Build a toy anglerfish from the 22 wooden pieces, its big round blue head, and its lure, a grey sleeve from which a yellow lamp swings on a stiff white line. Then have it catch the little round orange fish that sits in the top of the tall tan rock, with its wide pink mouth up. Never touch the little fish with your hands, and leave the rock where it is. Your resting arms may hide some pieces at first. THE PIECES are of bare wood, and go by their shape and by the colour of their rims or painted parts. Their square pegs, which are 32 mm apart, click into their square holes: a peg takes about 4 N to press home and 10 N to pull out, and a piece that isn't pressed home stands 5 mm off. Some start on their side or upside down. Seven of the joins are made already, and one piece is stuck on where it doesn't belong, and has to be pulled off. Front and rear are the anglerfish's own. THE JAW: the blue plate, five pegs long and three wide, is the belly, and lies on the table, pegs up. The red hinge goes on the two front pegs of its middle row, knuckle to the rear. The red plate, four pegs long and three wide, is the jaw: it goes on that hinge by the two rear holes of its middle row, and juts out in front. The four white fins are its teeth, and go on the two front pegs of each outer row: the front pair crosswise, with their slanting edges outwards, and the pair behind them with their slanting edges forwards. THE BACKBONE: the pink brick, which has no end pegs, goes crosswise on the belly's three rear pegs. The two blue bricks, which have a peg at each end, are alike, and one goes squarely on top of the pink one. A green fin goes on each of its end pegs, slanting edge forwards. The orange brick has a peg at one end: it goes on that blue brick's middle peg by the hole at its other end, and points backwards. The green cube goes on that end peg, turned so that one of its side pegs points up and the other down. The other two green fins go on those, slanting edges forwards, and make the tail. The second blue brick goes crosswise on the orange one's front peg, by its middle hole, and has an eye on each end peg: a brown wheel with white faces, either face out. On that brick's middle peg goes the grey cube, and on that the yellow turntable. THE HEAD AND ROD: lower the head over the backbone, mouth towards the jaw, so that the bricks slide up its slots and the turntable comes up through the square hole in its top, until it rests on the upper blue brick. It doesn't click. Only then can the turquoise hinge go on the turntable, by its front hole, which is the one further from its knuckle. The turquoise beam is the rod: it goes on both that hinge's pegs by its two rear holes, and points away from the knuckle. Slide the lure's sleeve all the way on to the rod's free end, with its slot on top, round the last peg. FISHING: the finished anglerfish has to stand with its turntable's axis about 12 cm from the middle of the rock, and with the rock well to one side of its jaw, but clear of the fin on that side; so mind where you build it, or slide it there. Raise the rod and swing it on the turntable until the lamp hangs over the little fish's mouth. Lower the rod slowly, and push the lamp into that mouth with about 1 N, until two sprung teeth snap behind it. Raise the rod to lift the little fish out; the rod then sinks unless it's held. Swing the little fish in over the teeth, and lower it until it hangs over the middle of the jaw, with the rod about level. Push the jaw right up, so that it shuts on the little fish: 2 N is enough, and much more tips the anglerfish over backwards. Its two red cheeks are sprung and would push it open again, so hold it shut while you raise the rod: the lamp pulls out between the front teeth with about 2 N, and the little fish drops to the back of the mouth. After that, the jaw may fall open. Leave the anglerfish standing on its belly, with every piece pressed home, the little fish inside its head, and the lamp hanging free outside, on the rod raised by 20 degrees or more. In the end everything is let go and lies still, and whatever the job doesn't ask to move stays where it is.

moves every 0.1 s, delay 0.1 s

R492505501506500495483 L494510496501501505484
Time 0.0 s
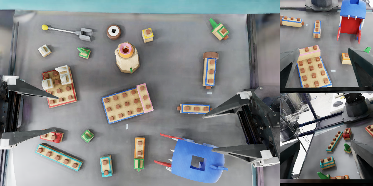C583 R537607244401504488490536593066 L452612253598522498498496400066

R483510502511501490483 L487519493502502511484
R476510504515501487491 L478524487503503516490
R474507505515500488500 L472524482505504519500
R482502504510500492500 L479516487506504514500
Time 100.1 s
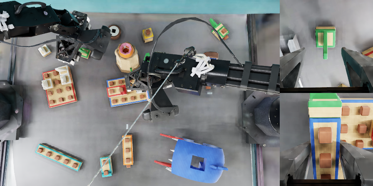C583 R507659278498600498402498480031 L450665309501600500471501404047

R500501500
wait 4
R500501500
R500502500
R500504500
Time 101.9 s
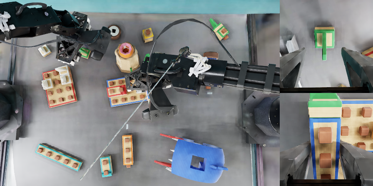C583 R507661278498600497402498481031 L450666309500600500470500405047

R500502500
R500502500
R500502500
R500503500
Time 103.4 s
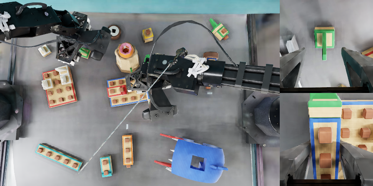C583 R508663278498600497402497481031 L450666309500600500470500405047

R508519498499500495490
R509518498499500495490
R509518497499500495490
R509518497499500495490
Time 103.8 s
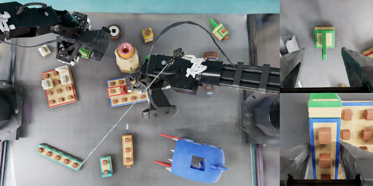C583 R508665278499600497402498481031 L450666309500600500470500405047

R509517498499500495490
R504507499500500498490
R498497501500500501490
R499498501
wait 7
R500500500500500501517
R500500499500500501517
R500499500500500500515
hold
R499498500
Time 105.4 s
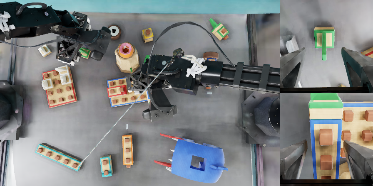C583 R508665278499600497402498481047 L450666309500600500470500405047

R498498500
R498498500
R498486501
R499475501
R500465502504500502500
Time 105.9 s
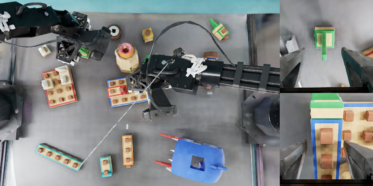C583 R508664278500600497402499481047 L450666309500600500470500405047

R501460503508499505500
R503465506514498507500
R506472505518496508500
R512480505520495509500
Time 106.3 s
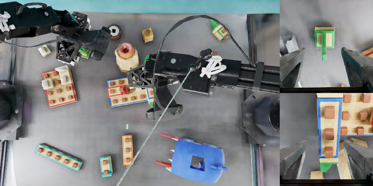C583 R509652281494600508402496480047 L450666309500600500470500405047

R516484507521494509500
R519486510521494509500
R519488512521493509500
R521490513520492510500
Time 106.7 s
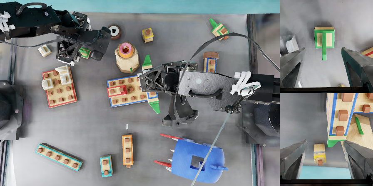C583 R514647285482593531404491473047 L450666309500600500470500405047

R523492514519491510500
R525493515519489510500
R527495516519489510500
R530497519517488510500
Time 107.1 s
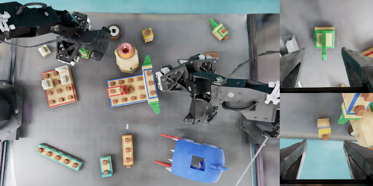C583 R523643291467581549409486461047 L450666309500600500470500405047

R533499522516488510500
R526502517511492507500
R526504516508493505500
R529505516507492504500
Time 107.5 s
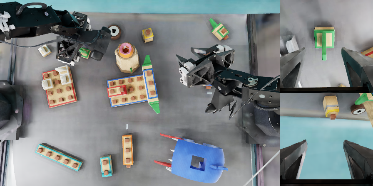C583 R532641298451566557416481449047 L450666309500600500470500405047

R535505522507493505500
R525506515505496503500
R525508513503497499500
R527508514502496498500
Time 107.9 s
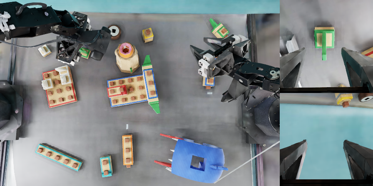C583 R541640305444558559420479444047 L450666309500600500470500405047

R535508521
R526509515
R525512513497499495500
R521514511497497495500
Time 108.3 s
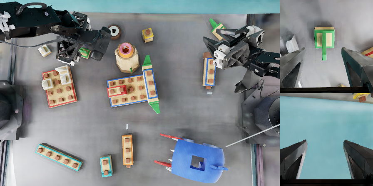C583 R551640312442556559421480442047 L450666309500600500470500405047

R523514511495499492500
R526515513493500490500
R519514508495498490500
R525518514493497485500
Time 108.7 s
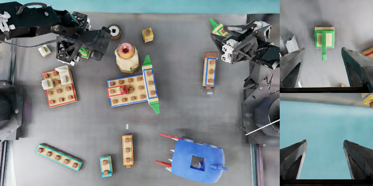C583 R558642315444561556421480442047 L450666309500600500470500405047

R528522518489497483500
R522519513490498487500
R519520512489498487500
R517523511487497485500
